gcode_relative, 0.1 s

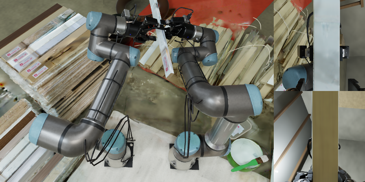R 423 -30 583, -20 89 41, 2 42 -91, 42. L 371 -24 585, 21 -89 -41, -1 -42 91, 72. Camera -472 22 1418, 54 4 -84, 4 -100 -2

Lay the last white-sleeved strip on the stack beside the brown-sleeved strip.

T1 G91 G1 X0.0 Y0.0 Z0.0 A0.0 B0.0 C0.0 S2.0
T2 G91 G1 X0.0 Y0.0 Z0.0 A0.0 B0.0 C0.0 S32.2
